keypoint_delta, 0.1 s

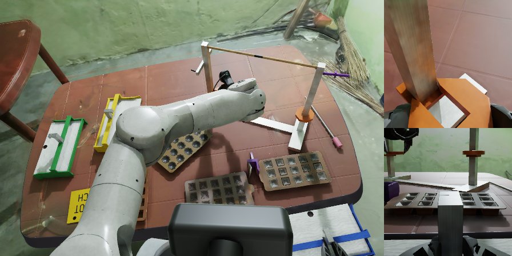R 248 809 143, -15 3 99, 99 0 15, 14. L -5 741 638, -27 66 70, 94 0 35, 54. Camera 851, -12 82 56, 99 14 0

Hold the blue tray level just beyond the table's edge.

R500500500513500501487500497 L494498503462499487538500516
